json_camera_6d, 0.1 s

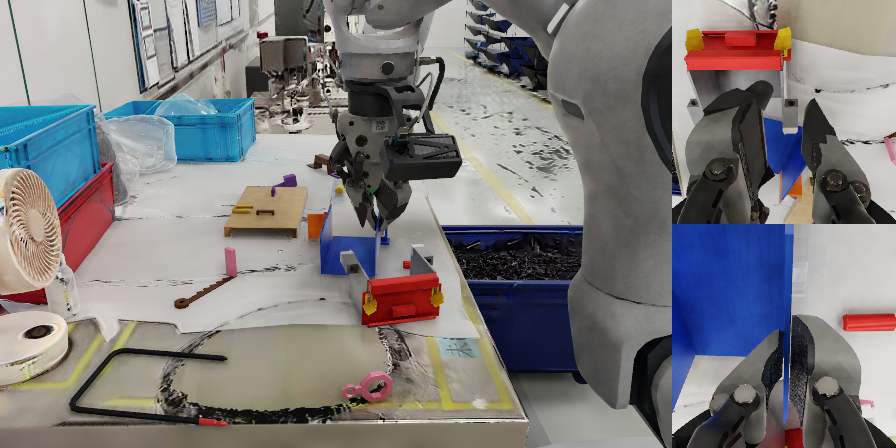R 65 2 899, 1 91 41, 99 4 -11, 3. L 40 -12 646, 1 92 39, -97 10 -20, 15. Camera 400, 0 -93 -38
{"right": {"position": [0.065, 0.002, 0.899], "rotation": [0.121, -0.405, 0.906, 0.993, 0.040, -0.115], "gripper": 0.003}, "left": {"position": [0.040, -0.012, 0.646], "rotation": [0.223, 0.378, -0.898, -0.975, 0.097, -0.201], "gripper": 0.015}}

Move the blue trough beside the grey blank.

{"right": {"position": [0.063, 0.006, 0.899], "rotation": [0.120, -0.403, 0.907, 0.993, 0.042, -0.113], "gripper": 0.000}, "left": {"position": [0.040, -0.012, 0.646], "rotation": [0.223, 0.377, -0.899, -0.975, 0.097, -0.202], "gripper": 0.015}}
